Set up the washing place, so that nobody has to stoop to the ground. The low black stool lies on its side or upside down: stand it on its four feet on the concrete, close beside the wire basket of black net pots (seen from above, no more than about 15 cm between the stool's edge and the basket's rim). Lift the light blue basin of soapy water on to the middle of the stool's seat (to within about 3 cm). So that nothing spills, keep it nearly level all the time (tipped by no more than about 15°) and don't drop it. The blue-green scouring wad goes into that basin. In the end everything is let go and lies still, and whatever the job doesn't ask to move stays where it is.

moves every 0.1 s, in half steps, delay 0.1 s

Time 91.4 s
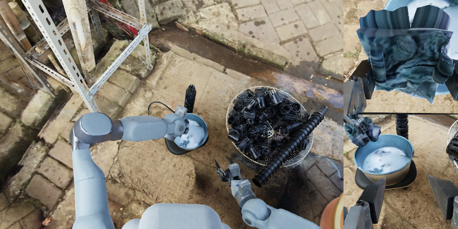C566 R561806330471551581594499534054e646716229 L515825373510594532593503463063e438703322

L559538513504484496500e538578496
L538532502500490496500
L522534501500494498500
L514546509502492498500
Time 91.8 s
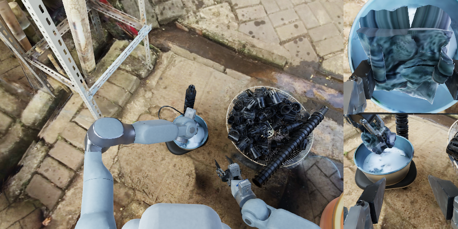C566 R561806330471551581594499534054e646716229 L525831375509593535595502470063e445714322

L514566497e515568483
L500570494e507574480
L494568494
L496558496
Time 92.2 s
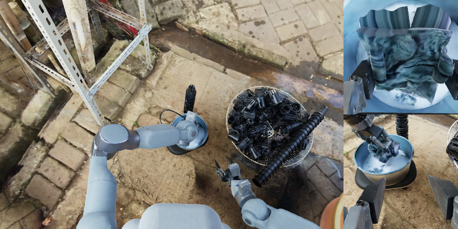C566 R561806330471551581594499534054e646716229 L527843376509593536596501472062e448724319

L500544496
L496538498e503540484
L498532498e499542482
L498528494
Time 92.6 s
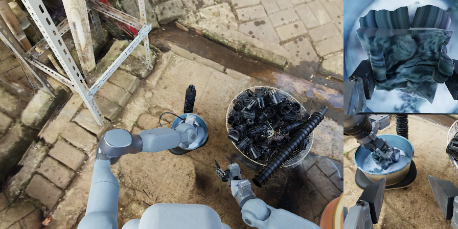C566 R561806330471551581594499534054e646716229 L527851376509593536596501472062e451731317

L496522496
L500518498
L500516496
L498516496e497524488
